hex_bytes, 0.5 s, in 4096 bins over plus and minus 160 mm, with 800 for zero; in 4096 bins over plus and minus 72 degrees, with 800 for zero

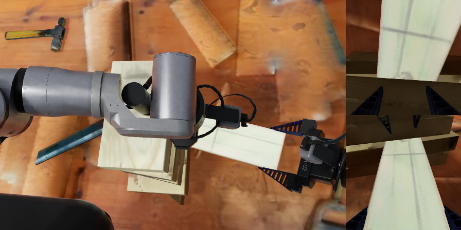R 40 791 149, -90 32 30, 32 1 95, 89. L -131 753 204, -4 99 11, -12 11 -99, 56. Camera 891, -21 94 28, 98 22 0

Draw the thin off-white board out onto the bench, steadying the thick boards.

79084F7437E67DA7FD881800800800800800800778
